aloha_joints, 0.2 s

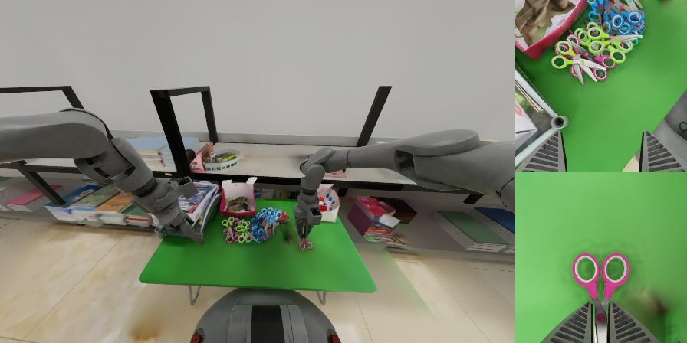R joints 41 -34 -120 -72 -17 55 53, 460 -186 35, -14 -2 -99, -8 100 -1, 16. L joints -108 86 160 -136 -83 70 -8, 366 256 198, 17 -21 -96, -77 -64 0, 82. Base. Camera 42 25 658, 84 1 -54, 0 -100 0
[-1.892, 1.508, 2.797, -2.374, -1.456, 1.226, -0.138, 0.69, 0.711, -0.588, -2.088, -1.252, -0.290, 0.961, 0.931, 0.13, 0.000, 0.000, 0.000]

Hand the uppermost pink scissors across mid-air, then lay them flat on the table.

[-1.893, 1.504, 2.798, -2.372, -1.456, 1.223, -0.138, 0.70, 0.686, -0.577, -2.085, -1.226, -0.313, 0.965, 0.909, 0.00, 0.000, 0.000, 0.000]
